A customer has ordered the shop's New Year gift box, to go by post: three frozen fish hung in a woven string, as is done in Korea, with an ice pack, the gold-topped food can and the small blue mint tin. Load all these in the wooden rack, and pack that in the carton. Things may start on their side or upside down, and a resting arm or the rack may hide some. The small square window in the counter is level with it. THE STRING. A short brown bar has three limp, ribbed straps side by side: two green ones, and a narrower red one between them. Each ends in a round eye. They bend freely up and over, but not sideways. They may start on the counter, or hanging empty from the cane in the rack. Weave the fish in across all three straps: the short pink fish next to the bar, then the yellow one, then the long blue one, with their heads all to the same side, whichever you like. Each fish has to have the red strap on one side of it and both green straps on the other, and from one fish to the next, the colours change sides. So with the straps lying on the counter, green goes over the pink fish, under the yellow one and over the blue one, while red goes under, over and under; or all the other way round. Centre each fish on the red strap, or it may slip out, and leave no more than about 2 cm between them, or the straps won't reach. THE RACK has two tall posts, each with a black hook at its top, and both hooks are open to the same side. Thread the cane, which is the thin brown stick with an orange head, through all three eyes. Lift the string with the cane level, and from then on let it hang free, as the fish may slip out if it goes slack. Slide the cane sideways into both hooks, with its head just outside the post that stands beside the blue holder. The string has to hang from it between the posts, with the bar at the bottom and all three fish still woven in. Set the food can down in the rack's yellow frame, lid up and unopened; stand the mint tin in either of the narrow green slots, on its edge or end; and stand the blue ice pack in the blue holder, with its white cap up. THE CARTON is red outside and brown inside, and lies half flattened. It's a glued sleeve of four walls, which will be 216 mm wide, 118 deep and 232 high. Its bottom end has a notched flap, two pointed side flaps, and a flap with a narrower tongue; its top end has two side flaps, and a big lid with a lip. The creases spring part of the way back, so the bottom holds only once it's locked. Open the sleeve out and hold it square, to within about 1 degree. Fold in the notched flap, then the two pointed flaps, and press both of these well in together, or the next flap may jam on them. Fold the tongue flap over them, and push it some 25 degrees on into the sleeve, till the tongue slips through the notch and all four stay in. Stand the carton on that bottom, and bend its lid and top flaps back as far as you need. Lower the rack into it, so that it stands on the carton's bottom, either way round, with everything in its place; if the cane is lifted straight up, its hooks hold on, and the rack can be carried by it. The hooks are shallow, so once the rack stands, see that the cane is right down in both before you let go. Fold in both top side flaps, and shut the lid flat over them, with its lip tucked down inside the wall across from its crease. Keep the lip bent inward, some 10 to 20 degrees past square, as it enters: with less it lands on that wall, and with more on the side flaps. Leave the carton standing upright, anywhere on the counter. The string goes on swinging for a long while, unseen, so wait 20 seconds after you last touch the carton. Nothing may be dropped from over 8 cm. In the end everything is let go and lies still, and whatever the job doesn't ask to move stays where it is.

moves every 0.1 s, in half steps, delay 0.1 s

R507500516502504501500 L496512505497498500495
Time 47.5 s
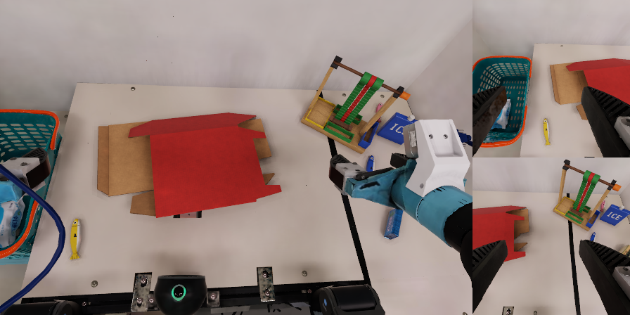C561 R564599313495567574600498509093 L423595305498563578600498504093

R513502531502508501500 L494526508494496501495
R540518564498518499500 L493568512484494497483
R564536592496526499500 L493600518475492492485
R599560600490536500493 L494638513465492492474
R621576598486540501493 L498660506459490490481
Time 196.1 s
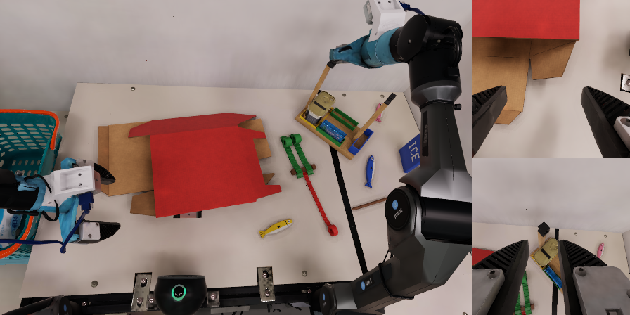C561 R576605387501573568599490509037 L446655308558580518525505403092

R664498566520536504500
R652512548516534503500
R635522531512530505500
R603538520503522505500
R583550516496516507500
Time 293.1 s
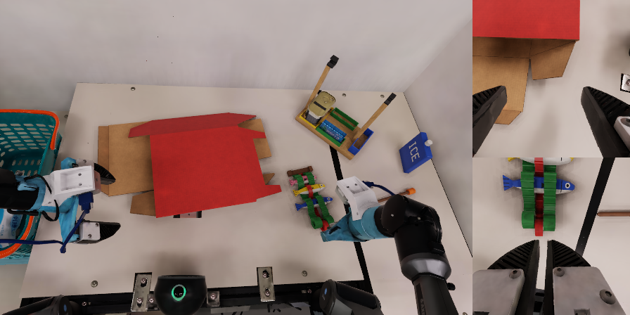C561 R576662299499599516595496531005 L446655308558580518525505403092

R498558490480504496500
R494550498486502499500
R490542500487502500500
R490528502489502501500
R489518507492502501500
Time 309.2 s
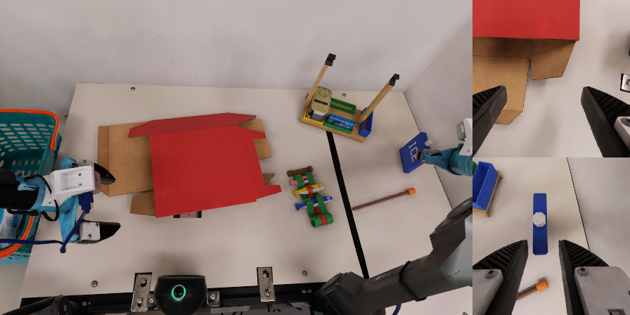C561 R644652349507582557599498490039 L446655308558580518525505403092

R497504503
hold
hold
R500500503500500500461
R502500501500500500461
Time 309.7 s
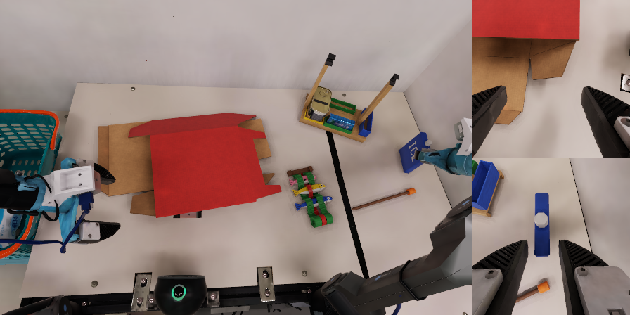C561 R643653349506582557600499490032 L446655308558580518525505403092

R502500501500500500476
R502500501500500500483
R502500501500500500483
R502500501500500500483
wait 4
R493488496496498502490
R485474493495496503490
R482446503497498500490
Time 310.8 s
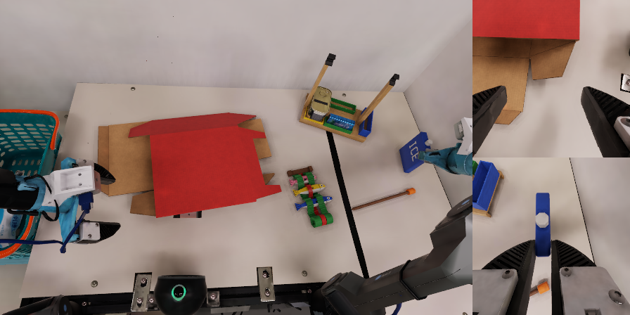C561 R643652349505583556600500491018 L446655308558580518525505403092

R484420513501500496490
R484404544516514484490
R484400567526528478490
R460416583532532477490
R440430588531530481490
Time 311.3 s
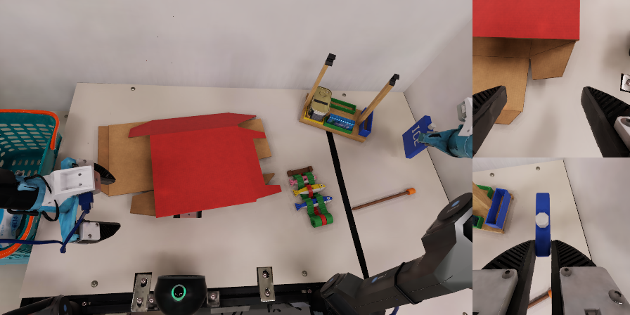C561 R639642355511581558599497486018 L446655308558580518525505403092

R425448575525524489490
R421456564522522495490
R428468547516516500490
R434476533512510502490
R448480522507506504490
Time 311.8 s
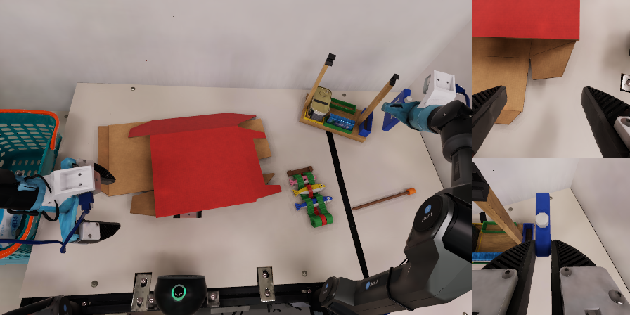C561 R621636372524572565595496470018 L446655308558580518525505403092

R459480515509506505490
R478476508510504500490
R493476502508502496490
R503472503508502494490
R506470502508502494490
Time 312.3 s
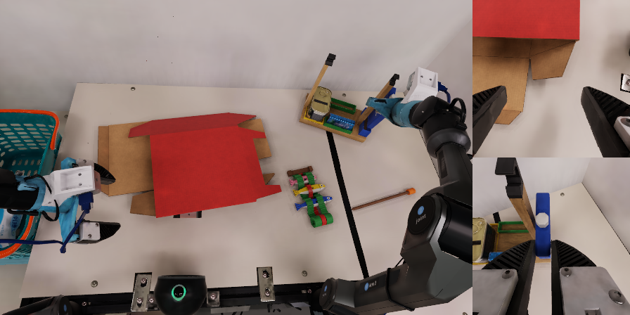C561 R613638374522573564595500467018 L446655308558580518525505403092

R509468502508502494490
R507468504508500494490
R506468502508500494490
R506468502508500494490
R506468502508500494490
R506468502508500494490
R506468502508500494490
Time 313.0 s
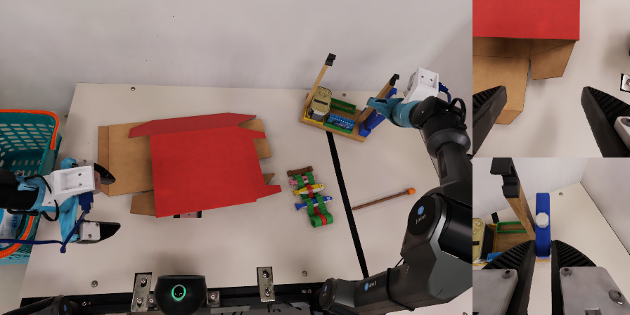C561 R614638374523573564594500466018 L446655308558580518525505403092

R505472504508500494490
R505480504507500495490
R505490504
R502496501
hold
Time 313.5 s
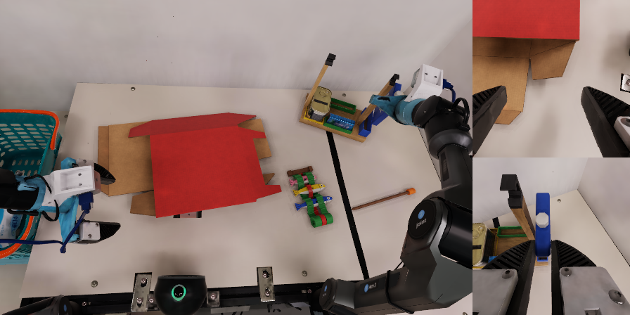C561 R614634374524571566594499466018 L446655308558580518525505403092

hold
R499502504
R496504507503498500490
R492512509500496500490
R488522511
R485528509496496502490
R486534507495496503490
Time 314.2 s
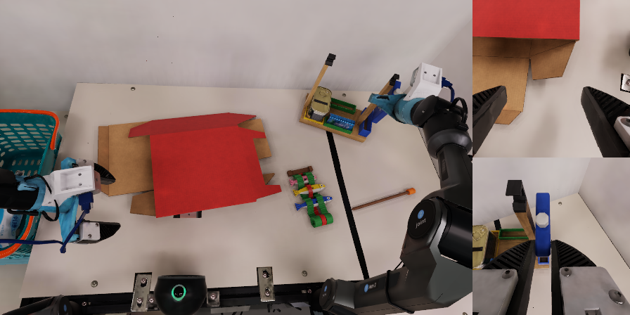C561 R614634375525569568594498467018 L446655308558580518525505403092

R492528504495498503490
R494522501
R496518502
R497516500
R497516500
R497516500
R497514500
R497514500
R497514500
R499514502
R499514502
R497514500
R497514500
R499514502
R499514502
R497514500
R497514500
R499514502
R499514502
R499514502
R497514500
R497514500
R497512500
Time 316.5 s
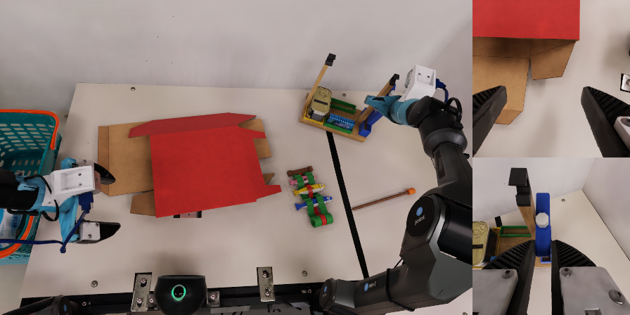C561 R613637376523571567595498469018 L446655308558580518525505403092

R499512502
R499510502
R497510500
R497506500
R497506500
R499506502
R499506502
R499504502
R499504502
R499504502
R499506502
R499504502
R500504500
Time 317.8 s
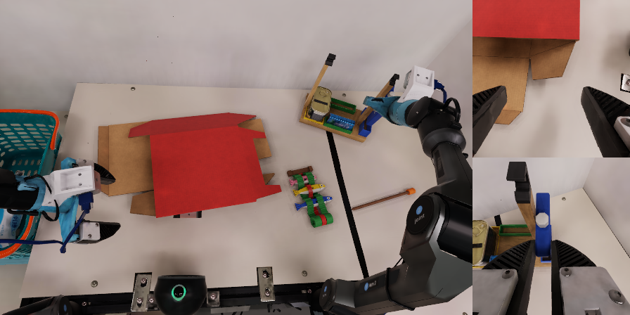C561 R612638376523571566595499469018 L446655308558580518525505403092

hold
hold
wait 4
R500504503501500498490
R500506503
R500514503
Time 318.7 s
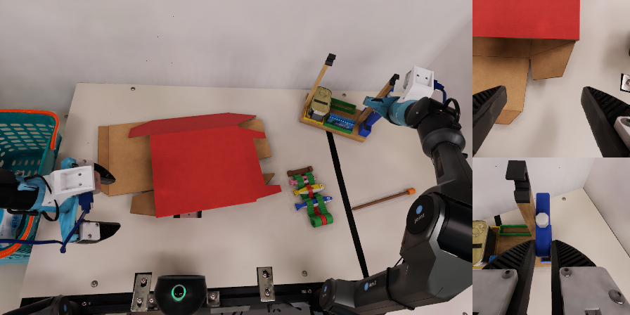C561 R612638376523571567595499469018 L446655308558580518525505403092

R500518503503500500490
R498522499
R498522496500500500490
R496518489
R494512485496498502490
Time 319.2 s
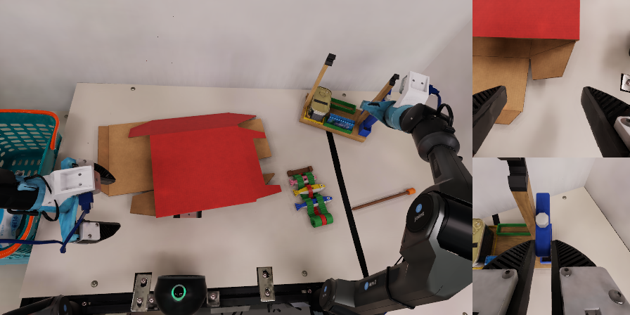C561 R612642376523570567595499469018 L446655308558580518525505403092

R493512481487498503490
R491514477481496505490
R494514482474498507490
R496514489470498509490
R500510500470502509490
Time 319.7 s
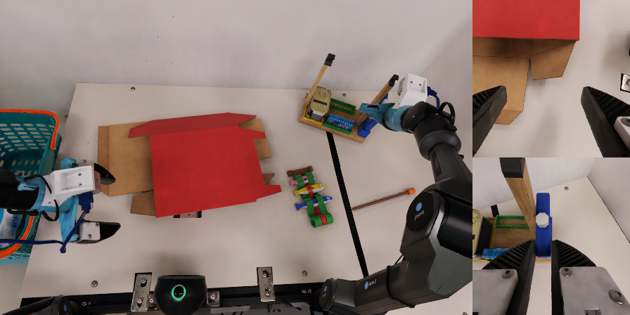C561 R612643375520576562595499470018 L446655308558580518525505403092

R504506508472502508490
R504508514482502506490
R506508518492502504490
R504510511
R502514504
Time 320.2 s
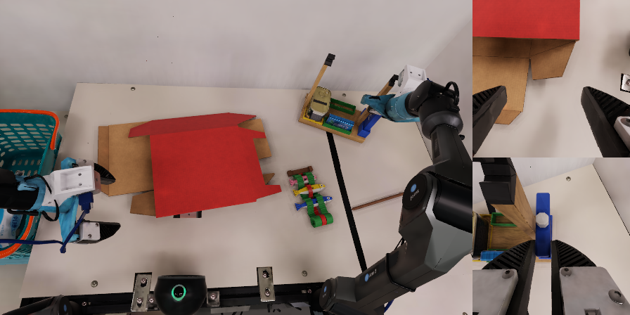C561 R613645378517583553595499470018 L446655308558580518525505403092

R502508501
hold
hold
hold
R502500501501502498514
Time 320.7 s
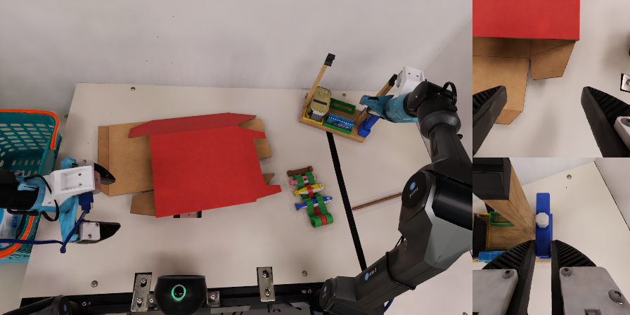C561 R613647378517584552595499470018 L446655308558580518525505403092

R502500501501502498511
R500500500498500499508
R501506493
R499508489
R499508489
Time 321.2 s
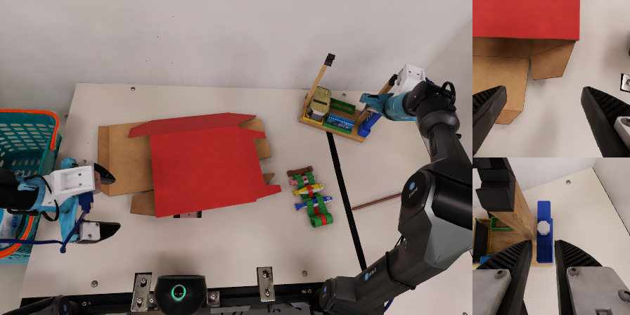C561 R613646380518582554595499469028 L446655308558580518525505403092

R500508490
R500508490
R499508489
R499508489
R500508490
R500508490
R499508489
R500508490
R500508490
R499508489
R499508489
R500508490
R500508490
R494502476
R489496463493500502500
R481484432493500502500
R474474409490500502500
R488494402482510509500
R508516403477522515500
R538554391468544526500
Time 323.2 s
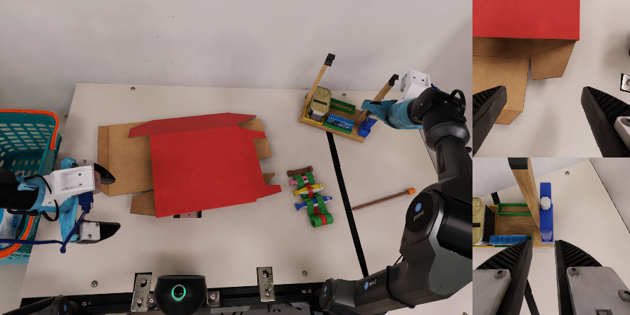C561 R610641369518583552595500467028 L446655308558580518525505403092

R557576378462560531500
R564584363458576535500
R563590355455584538500
R552584359459582537500
R540574367463578532500
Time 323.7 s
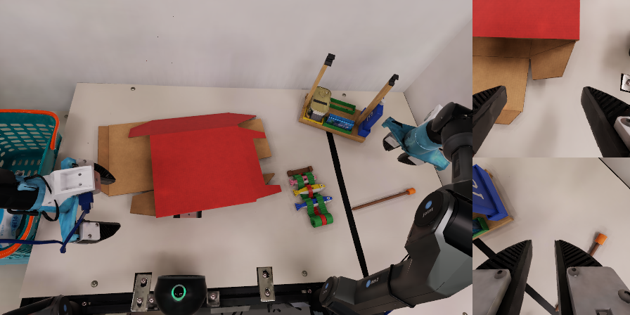C561 R622653347517595526569507428028 L446655308558580518525505403092

R528556388470564524500
R519544404473554520500
R509532430480538515500
R505524447485526511500
R498518462488514508500
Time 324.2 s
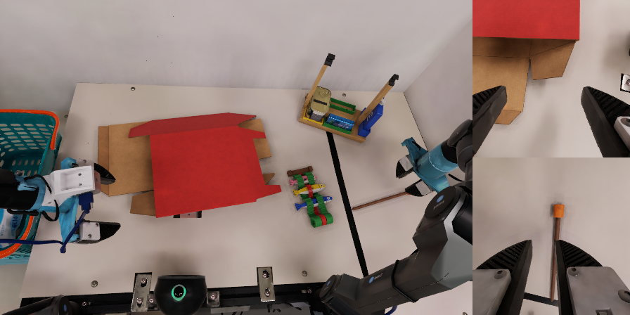C561 R629661331512599508535504407028 L446655308558580518525505403092

R494514469488508508500
R492514472488504508500
R492512472489504507500
R493510474489502507500
R493508474491502505500
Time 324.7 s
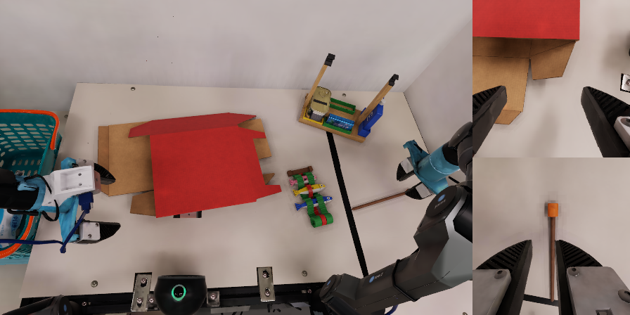C561 R629662330511599507532503405028 L446655308558580518525505403092

R493508474491502505500
R492508475491502505500
R492508475491502505500
R493508474491502505500
R493508474491502505500
R492508475491502505500
R492508475491502505500
R492508475491502505500
R494506482492502504500
R495504488495502503500
R496504489
R495504491
R495504491
R495504491
R495504491
R495504491
R495504491
R496502492
R499502494
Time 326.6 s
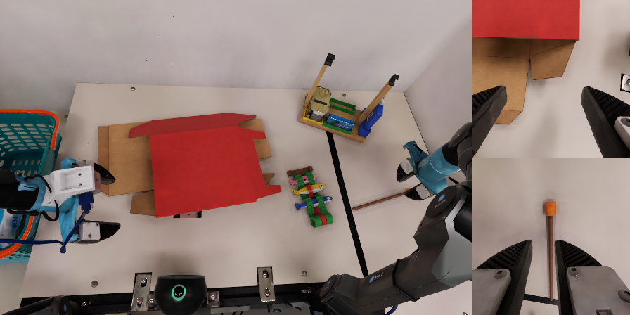C561 R629663329510599505531502405028 L446655308558580518525505403092

hold
R499502492497500500500
R499504486495500503500
R499504486
R502504488
R501502493
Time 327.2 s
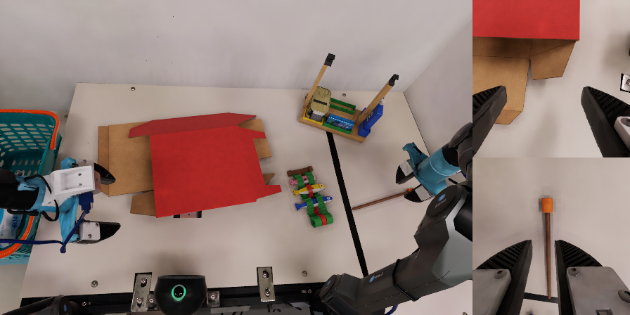C561 R628663328509600503531500405028 L446655308558580518525505403092

R501502496
R503502497
hold
R503500497
hold
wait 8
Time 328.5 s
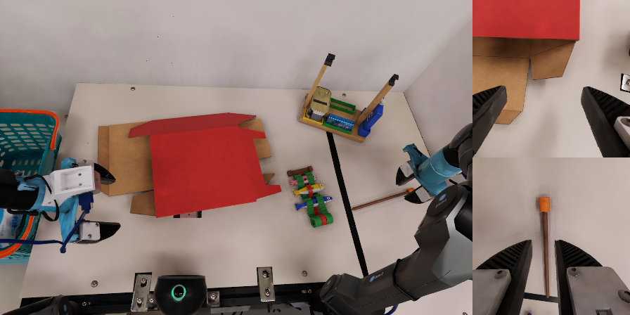C561 R628663327508600502530500405028 L446655308558580518525505403092

R505514504503500497500
R508526509505500494500
R505540507
R500548503501500498500
R497544497
R492538494497500503500
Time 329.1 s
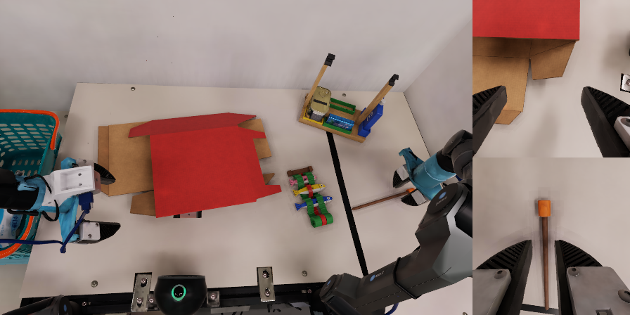C561 R629668327510599504531500405028 L446655308558580518525505403092

R494524495
R497512497
R499506502
R499504502
R499504502
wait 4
